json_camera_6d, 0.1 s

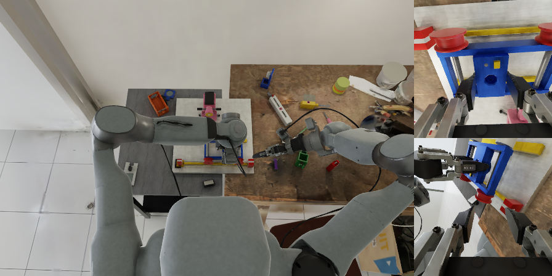R 195 71 1200, -82 30 49, 52 2 85, 47. L 81 40 1245, 3 17 99, -100 1 3, 40. Camera 1229, -1 -40 -91
{"right": {"position": [0.195, 0.071, 1.200], "rotation": [-0.246, -0.953, 0.176, 0.519, 0.024, 0.854], "gripper": 0.047}, "left": {"position": [0.081, 0.040, 1.245], "rotation": [0.001, 0.986, -0.167, -1.000, 0.006, 0.027], "gripper": 0.040}}

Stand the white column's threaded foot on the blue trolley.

{"right": {"position": [0.195, 0.071, 1.199], "rotation": [-0.247, -0.953, 0.175, 0.520, 0.022, 0.854], "gripper": 0.048}, "left": {"position": [0.083, 0.040, 1.253], "rotation": [-0.007, 0.988, -0.155, -1.000, -0.003, 0.023], "gripper": 0.000}}
